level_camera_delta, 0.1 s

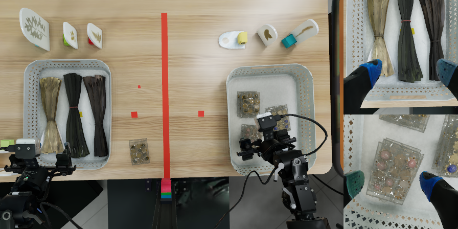R 265 798 -72, -10 97 22, 97 4 25, 69. L -306 702 -84, 0 82 57, 100 -1 0, 70. Camera 855, 1 100 0, 100 -1 0

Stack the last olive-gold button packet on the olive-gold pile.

R501498501500500500501 L500500500500500500500
